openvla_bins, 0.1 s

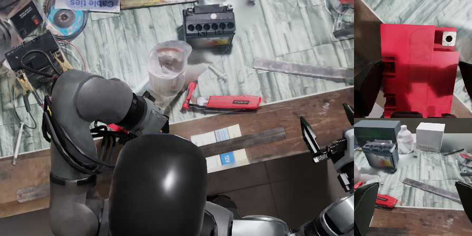R 280 -5 829, -31 -83 46, 95 -28 12, 82. L -95 7 947, -23 5 97, 56 -81 17, 81. Camera 1002, 0 -22 -98

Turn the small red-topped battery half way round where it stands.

128 128 128 128 128 128 255 128 125 117 130 128 128 255
